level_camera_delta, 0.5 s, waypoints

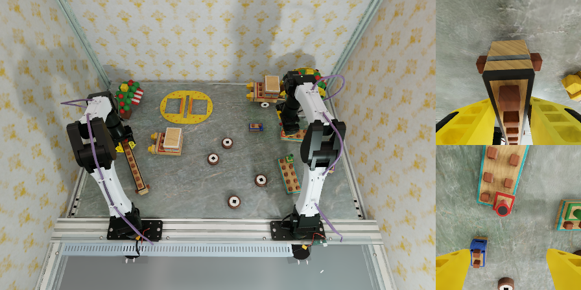R 285 834 572, 0 100 -2, 16 -2 -99, 78. L -379 892 490, 13 96 -27, 89 0 45, 31. Camera 954, 1 87 49, 100 -1 0

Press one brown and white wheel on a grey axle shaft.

R460470440501448501501 L499481500500500500469
